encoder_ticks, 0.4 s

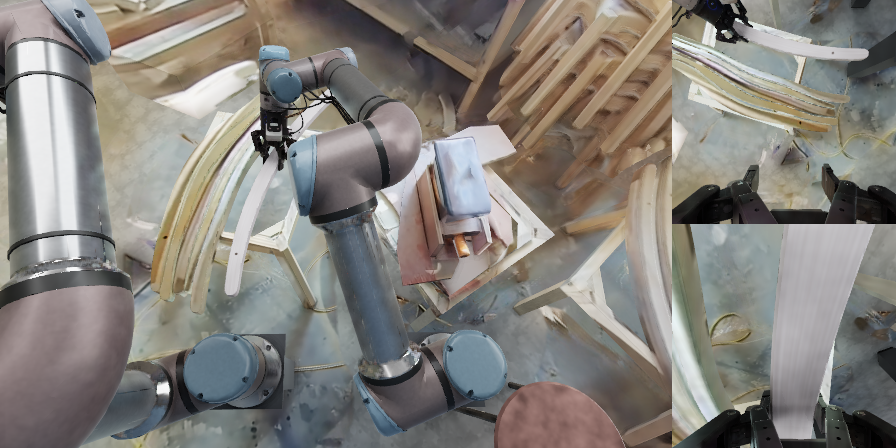R joints 110 -34 57 -86 -74 -139, 575 205 91, -51 12 -85, -38 -92 10, 45. L joints 109 -94 91 -92 -87 -72, 411 520 463, 6 8 -100, -100 -2 -6, 67. Camera -34 14 1018, 41 1 -91, -1 -100 -1
3299,1667,2693,1070,1209,462,45,3284,982,3088,1002,1056,1234,67

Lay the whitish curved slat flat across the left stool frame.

3300,1711,2757,913,1213,391,4,3287,985,3087,1000,1056,1235,68
